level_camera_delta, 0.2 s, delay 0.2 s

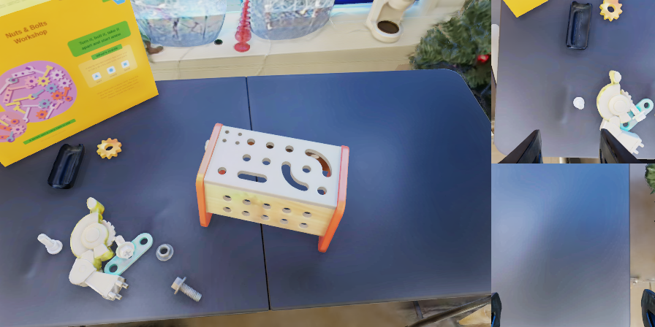R 476 310 323, -6 86 50, 99 -1 13, 98. L -393 353 234, -2 91 40, 99 -4 13, 40. Camera 631, 1 83 56, 100 -1 0

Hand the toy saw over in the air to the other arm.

L525552532489486488499
